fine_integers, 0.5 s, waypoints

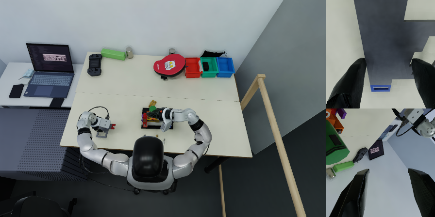R 278 17 273, 30 82 -49, -61 56 56, 45. L 273 322 65, 9 -22 -97, -98 16 -12, 51. Camera -155 -40 1126, 48 0 -88, 3 -100 2
27761,1697,27289,-5908,22325,11051,4489,27280,32244,6483,19634,-23302,3452,5057

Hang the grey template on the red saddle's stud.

24313,2781,29181,-1191,23655,17665,4366,26987,25269,12928,20213,-15897,8226,956
